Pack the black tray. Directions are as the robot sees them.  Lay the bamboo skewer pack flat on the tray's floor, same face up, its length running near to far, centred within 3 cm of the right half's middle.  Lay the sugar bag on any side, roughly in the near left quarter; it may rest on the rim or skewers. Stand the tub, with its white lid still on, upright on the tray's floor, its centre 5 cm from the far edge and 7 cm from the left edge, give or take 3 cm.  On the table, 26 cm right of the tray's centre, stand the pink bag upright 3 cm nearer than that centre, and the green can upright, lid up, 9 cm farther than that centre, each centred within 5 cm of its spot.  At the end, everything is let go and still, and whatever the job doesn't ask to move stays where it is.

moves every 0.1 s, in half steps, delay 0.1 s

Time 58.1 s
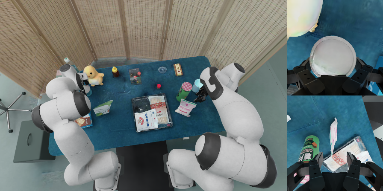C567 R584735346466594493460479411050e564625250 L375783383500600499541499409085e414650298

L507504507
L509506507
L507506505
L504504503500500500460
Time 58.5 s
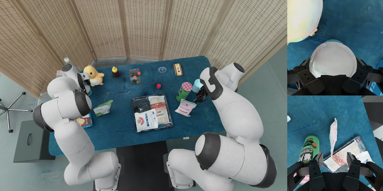C567 R584735346467594492460479411050e564625250 L377784384500600499541499409085e415650298

L498500502500500500460
L498498502500500500460
L500498502500500500460
L500498502500500500460
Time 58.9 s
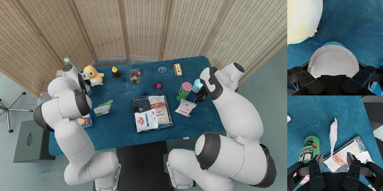C567 R584735346467594492460479411050e564625250 L378785384500600499542500409068e415651299

L500500500500500500460
L500500500500500500460
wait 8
L502468500
L504436499
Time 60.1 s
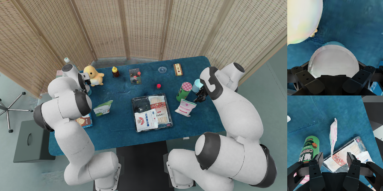C567 R584735346467594492460479411050e564625250 L378784384500600500542500409068e416649298

L533424480500502500490
L560438462498506500490
L575476466
L571492485500504502490
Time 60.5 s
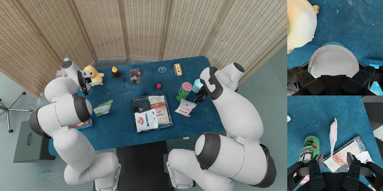C567 R584735346467594492460479411050e564625250 L386771380501600500539499408068e420642290

L563500494502506502490
L567500495
L567496497500504500490
L566498501500506502490
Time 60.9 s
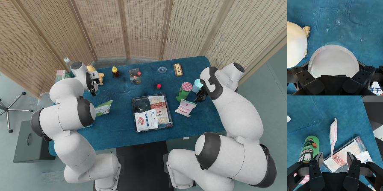C567 R584735346467594492460479411050e564625250 L401770379500600500536500407068e425639287

L568500501500504502490
L568500501500504500490
L566500501500504500490
L564500503500504500490
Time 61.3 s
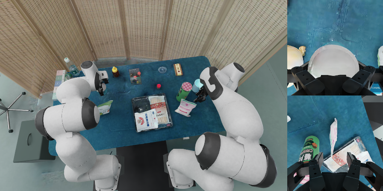C567 R584735346467594492460479411050e564625250 L416770380500600500532500405068e429638286

L568500501500506502490
L568500503
L566500501500504502490
L566500501500504500490
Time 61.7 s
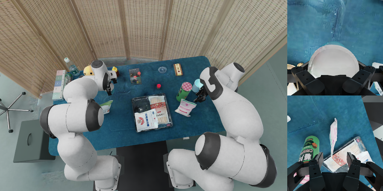C567 R584735346467594492460479411050e564625250 L431770381500600500529500404068e433638286

L566502501500504500490
L565502497500506500490
L566504491
L564504488500504502490
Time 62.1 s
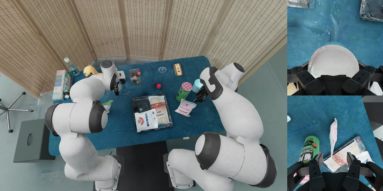C567 R584735346467594492460479411050e564625250 L445771380501600500525500403068e436638286

L563504480500506502490
L562502474
L561502470500504500490
L559502467502506500490
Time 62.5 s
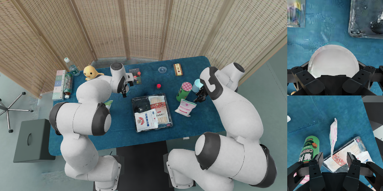C567 R584735346467594492460479411050e564625250 L459771376500600499522499402068e440637285

L559504466
L555506463500504502490
L557504463500506502490
L557502465
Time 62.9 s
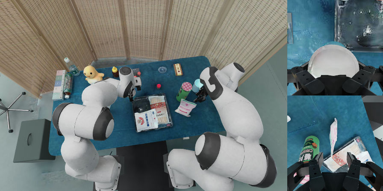C567 R584735346467594492460479411050e564625250 L473772369500600500518500402068e444636283

L557502463500504500490
L553512465500506500490
L546518472
L533520480502502500490
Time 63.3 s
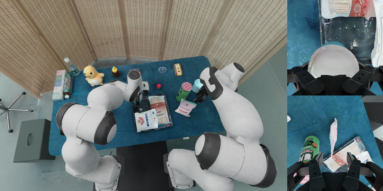C567 R584735346467594492460479411050e564625250 L485774362500600499514499401068e447636281

L520524489
L509526493
L507528495
L504522499
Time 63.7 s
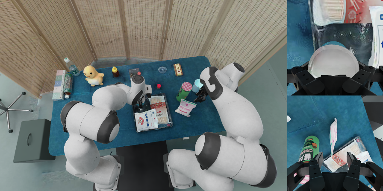C567 R584735346467594492460479411050e564625250 L489779359501600500513500401068e449638283

L502514500
L498514502
L498516502
L500516502
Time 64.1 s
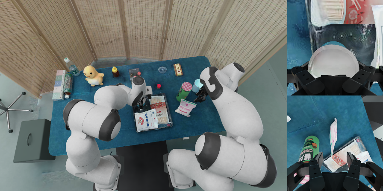C567 R584735346467594492460479411050e564625250 L489782359501600500513500401068e450639285

L502514502
L500508502
L500504500500500502517
L498500500500500502517
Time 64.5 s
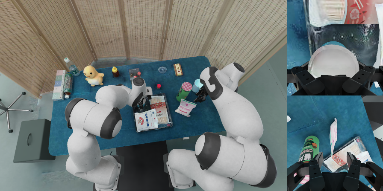C567 R584735346467594492460479411050e564625250 L490785359501600500513500401068e450640287

L500500500500502502517
L498500500500500500510
hold
hold
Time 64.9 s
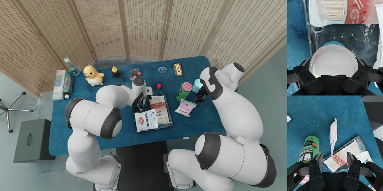C567 R584735346467594492460479411050e564625250 L490785359500600500513500401085e450640287

hold
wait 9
L512494502
L524488503
L534482504
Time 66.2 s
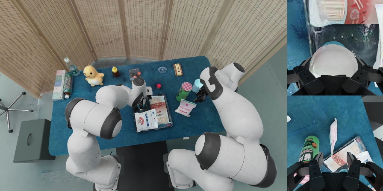C567 R584735346467594492460479411050e564625250 L491784359500600500513500401085e451640287

L532480504
L520458505
L512438502
L508410499
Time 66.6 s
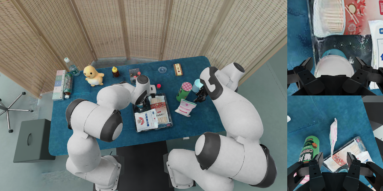C567 R584735346467594492460479411050e564625250 L496777360500600500513500401085e451639284

L508400499
L504428499
L502462498
hold
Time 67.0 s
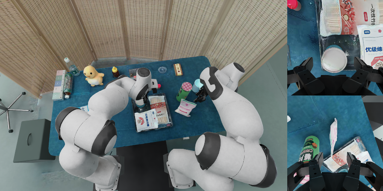C567 R584735346467594492460479411050e564625250 L497760360500600500513500401085e448633274

hold
hold
hold
hold
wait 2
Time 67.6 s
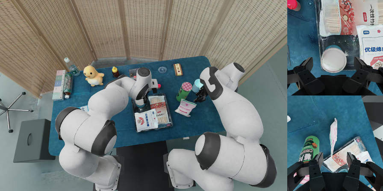C567 R584735346467594492460479411050e564625250 L497760360500600500513500401085e448633274

hold
hold
hold
hold
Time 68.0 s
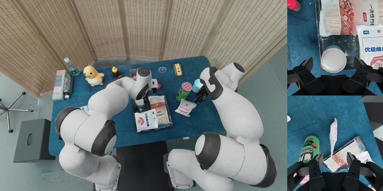C567 R584735346467594492460479411050e564625250 L498760360500600500513500401085e448633274

hold
hold
hold
hold
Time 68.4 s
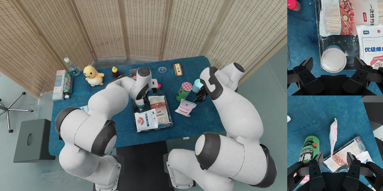C567 R584735346467594492460479411050e564625250 L498760360500600500513500401085e448633274

hold
hold
hold
hold
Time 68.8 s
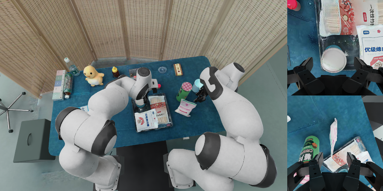C567 R584735346467594492460479411050e564625250 L498760360500600500513500401085e448633274

done
